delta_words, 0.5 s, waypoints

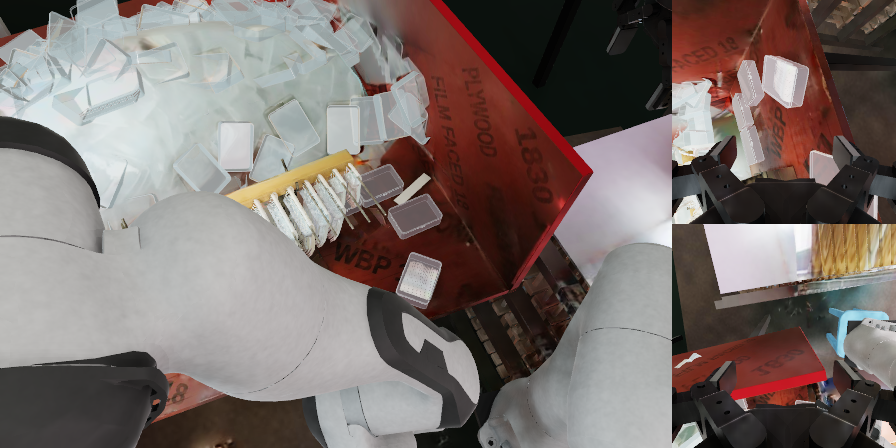R 347 470 484, 0 100 -1, 22 -1 -97, 85. L 78 819 318, 12 55 82, -8 83 -55, 85. Camera 900, 0 86 52, 100 0 0

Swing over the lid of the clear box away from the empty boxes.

R right 0 tipaway 0 L left 50 down 12 near 44 tipaway 1 ccw 11 close 1
